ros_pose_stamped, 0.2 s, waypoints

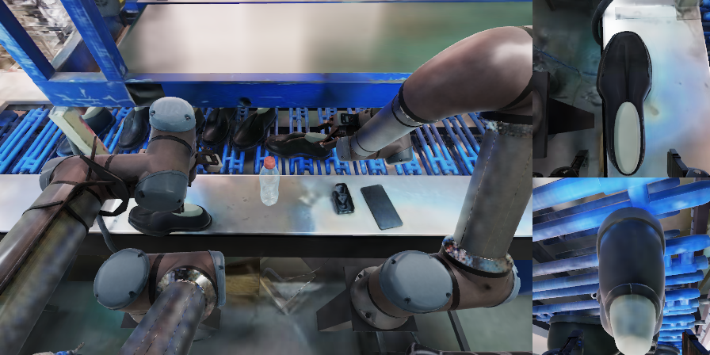R 546 -179 73, 22 76 -61, -96 28 0, 87. L 225 234 171, 1 21 -98, 100 -6 0, 74. Camera -117 -3 774, 56 1 -83, 1 -100 -1
right_pose: {position: {x: 0.5463, y: -0.1794, z: 0.0726}, orientation: {x: -0.538, y: 0.716, z: 0.265, w: 0.356}}
right_gripper: {position: 0.0872}
left_pose: {position: {x: 0.2249, y: 0.2340, z: 0.1710}, orientation: {x: -0.725, y: -0.680, z: -0.076, w: 0.073}}
left_gripper: {position: 0.0742}

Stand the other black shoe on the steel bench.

right_pose: {position: {x: 0.5465, y: -0.1743, z: 0.0696}, orientation: {x: -0.542, y: 0.716, z: 0.268, w: 0.349}}
right_gripper: {position: 0.0876}
left_pose: {position: {x: 0.2257, y: 0.2334, z: 0.1810}, orientation: {x: -0.725, y: -0.680, z: -0.078, w: 0.073}}
left_gripper: {position: 0.0740}
